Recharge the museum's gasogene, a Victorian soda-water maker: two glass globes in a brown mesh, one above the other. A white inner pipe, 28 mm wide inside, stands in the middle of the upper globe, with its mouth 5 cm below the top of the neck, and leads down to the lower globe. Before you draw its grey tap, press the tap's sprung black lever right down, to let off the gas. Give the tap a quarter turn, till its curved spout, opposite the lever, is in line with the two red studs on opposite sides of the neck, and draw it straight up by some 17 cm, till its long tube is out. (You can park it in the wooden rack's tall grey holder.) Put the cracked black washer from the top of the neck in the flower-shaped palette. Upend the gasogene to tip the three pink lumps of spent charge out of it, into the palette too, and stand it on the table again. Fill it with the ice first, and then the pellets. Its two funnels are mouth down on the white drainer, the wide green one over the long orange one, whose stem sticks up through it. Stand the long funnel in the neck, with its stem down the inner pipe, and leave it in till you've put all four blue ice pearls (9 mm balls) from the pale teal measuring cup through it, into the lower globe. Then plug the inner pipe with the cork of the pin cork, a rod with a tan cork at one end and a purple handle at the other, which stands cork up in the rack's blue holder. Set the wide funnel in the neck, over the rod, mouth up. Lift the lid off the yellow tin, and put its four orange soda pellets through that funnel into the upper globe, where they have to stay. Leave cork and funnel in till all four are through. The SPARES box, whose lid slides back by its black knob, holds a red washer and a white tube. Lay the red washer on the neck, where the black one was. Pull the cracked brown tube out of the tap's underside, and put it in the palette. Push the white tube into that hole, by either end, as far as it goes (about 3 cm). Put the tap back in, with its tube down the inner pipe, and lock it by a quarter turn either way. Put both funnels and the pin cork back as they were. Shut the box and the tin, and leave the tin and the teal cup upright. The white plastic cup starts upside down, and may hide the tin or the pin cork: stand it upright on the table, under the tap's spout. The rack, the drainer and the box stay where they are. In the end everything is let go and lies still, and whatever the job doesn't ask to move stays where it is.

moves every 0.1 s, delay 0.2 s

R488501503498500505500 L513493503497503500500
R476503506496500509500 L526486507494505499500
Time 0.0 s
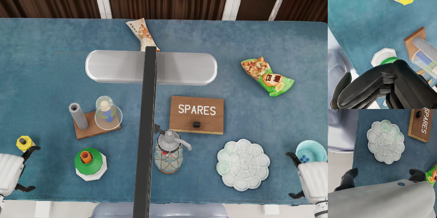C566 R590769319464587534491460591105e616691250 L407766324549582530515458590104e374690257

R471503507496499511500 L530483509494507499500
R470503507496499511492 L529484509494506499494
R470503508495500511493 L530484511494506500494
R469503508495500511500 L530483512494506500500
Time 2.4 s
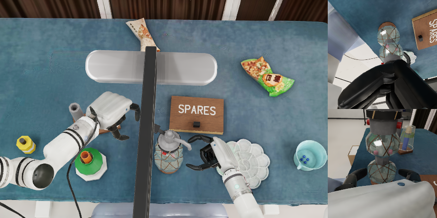C566 R517776338405529509509498600066e600719273 L479733342548585480547494588047e405644290

R497500500 L512501496
L511502495
L509502496499501501500
L507502497
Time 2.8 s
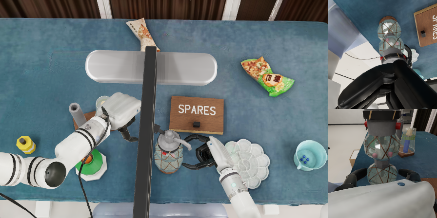C566 R515777338404526508508500600066e598720274 L485732340546586478548497588047e411641291

L507501497499500501500
L506502497
L507501497499501501500
L505502498
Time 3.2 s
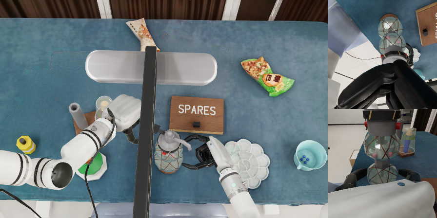C566 R515777338404526508508500600066e598720274 L487733339545586477548499588047e414640292

L503501499
hold
hold
hold
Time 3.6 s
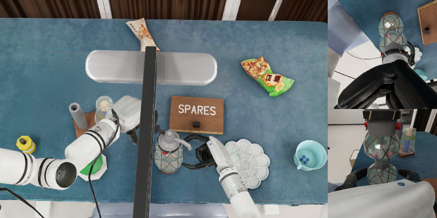C566 R515777338404526508508500600066e598720274 L489733338544586476549500587047e416640293

L501506499
L502512499
L502510498
L500509499
L500509500
L499510499
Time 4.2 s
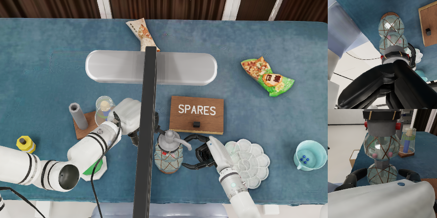C566 R515777338404526508508500600066e598720274 L490736338544587476549499587047e417643296

L500506499
L500506499
L500508498
L500509498
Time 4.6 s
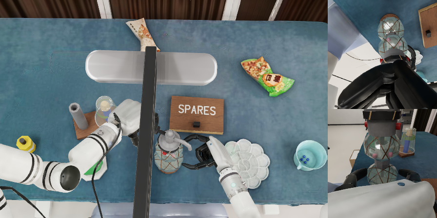C566 R515777338404526508508500600066e598720274 L490738339544587476549499587047e417645298

L500509498
L500507497
L499506495
L499506494
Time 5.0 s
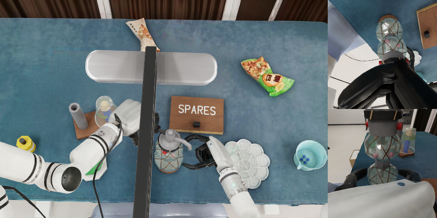C566 R515777338404526508508500600066e598720274 L490740339545587478549498587047e417647299

L499506494
L499506494
L499506494
L499506494
L499506494
L499492494
L499477494
L503475497501498503500
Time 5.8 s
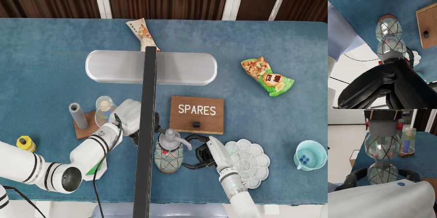C566 R515777338404526508508500600066e598720274 L490740339544587477548498587047e418646299

L507482498503496505500
L513488500506495506500
L516489504508494507500
L512495501505496505500
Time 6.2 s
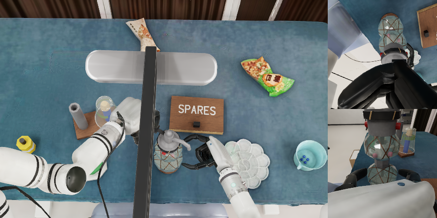C566 R515777338404526508508500600066e598720274 L491732338540589481545499589047e424638294

L510501502507497504500
L508504505509496504500
L509506501508498504500
L507505498506499502500
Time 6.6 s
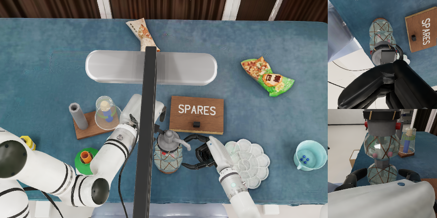C566 R515777338404526508508500600066e598720274 L495730340535593493539492592047e438637294

L507504497505499501500
L506505496505499501500
L507504496505499501500
L506504495505499501500
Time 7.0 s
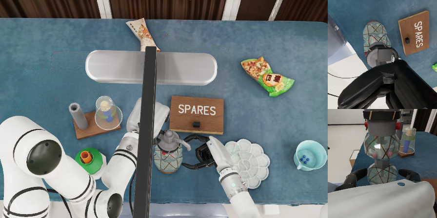C566 R515777338404526508508500600066e598720274 L498732340533594503537484592047e449642297

L505502497
L502502498
hold
hold
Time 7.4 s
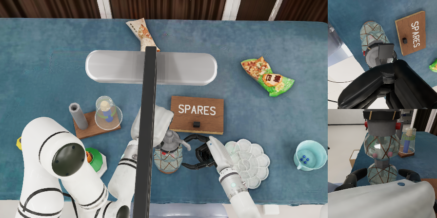C566 R515777338404526508508500600066e598720274 L500733339532595509536480591047e456646298

hold
R490502501 L503510501499501500500
R481504501 L505518502
R483504500 L503517501
R489504501 L503514501
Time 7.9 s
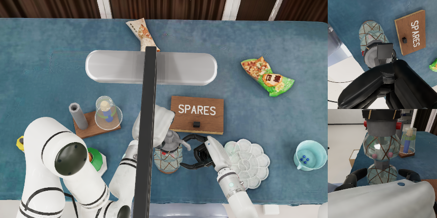C566 R512777339404526508508500600066e597721275 L501735339532594508536480591047e457648299

R491504502 L504513502
R491502502 L503513501
R494502501 L502509500
R495502501 L501504501
